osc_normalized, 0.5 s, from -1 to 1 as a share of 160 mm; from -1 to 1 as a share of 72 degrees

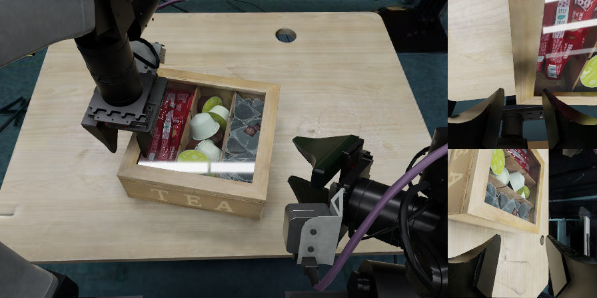R 173 -114 159, 56 76 -34, 53 -1 85, 56. L 246 127 101, 4 -1 -100, -20 -98 0, 47. Camera -44 -5 557, 52 -3 -85, -3 -100 1

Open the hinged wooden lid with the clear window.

[0.000, 0.000, 0.000, 0.000, 0.000, 0.000, -0.28, -0.004, 0.005, -0.066, 0.007, 0.032, 0.000, -0.05]
